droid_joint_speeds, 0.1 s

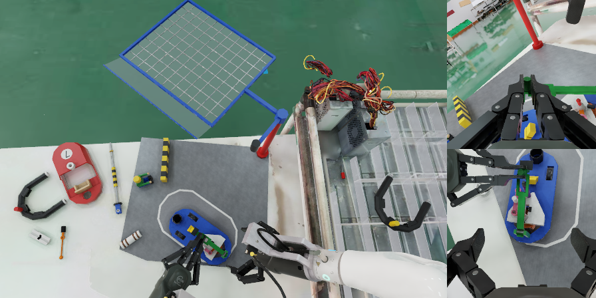R joints 103 -52 -96 62 -55 -52 35, 449 -34 149, 11 63 -77, 90 -39 -19, 100. L joints -24 77 24 -59 13 38 99, 471 57 131, 86 -48 -15, -49 -74 -46, 8. Camera 447 23 918, 34 -3 -94, 3 -100 4

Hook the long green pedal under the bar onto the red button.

[0.00, 0.00, 0.00, 0.00, 0.00, 0.00, 0.00, 0.00, 0.00, 0.00, 0.00, 0.00, 0.00, 0.00, 0.00, 1.00]
